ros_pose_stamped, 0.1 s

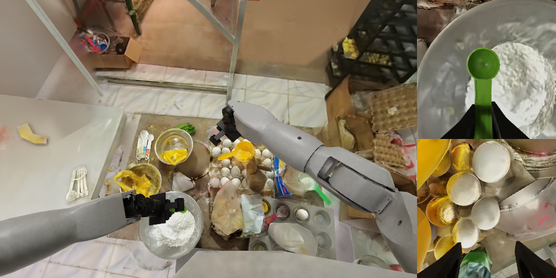R 583 -26 106, 1 0 -100, 73 69 1, 53. L 257 212 114, 3 -38 -92, -99 -10 1, 16. Base. Head 0 64. Camera 161 62 952, 43 0 -90, 0 -100 0
right_pose: {position: {x: 0.5827, y: -0.0262, z: 0.1063}, orientation: {x: 0.395, y: 0.919, z: 0.003, w: 0.004}}
right_gripper: {position: 0.0534}
left_pose: {position: {x: 0.2571, y: 0.2118, z: 0.1137}, orientation: {x: 0.729, y: -0.656, z: 0.144, w: 0.135}}
left_gripper: {position: 0.0161}
base: {forward: 0.0000, left: 0.0000, turn_left: 0.000}
head: {pan: 0.000, tilt: 1.123}

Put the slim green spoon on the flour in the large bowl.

right_pose: {position: {x: 0.5812, y: -0.0246, z: 0.0963}, orientation: {x: 0.394, y: 0.919, z: 0.003, w: 0.003}}
right_gripper: {position: 0.0544}
left_pose: {position: {x: 0.2538, y: 0.2081, z: 0.0887}, orientation: {x: 0.727, y: -0.657, z: 0.143, w: 0.137}}
left_gripper: {position: 0.0109}
base: {forward: 0.0000, left: 0.0000, turn_left: -0.001}
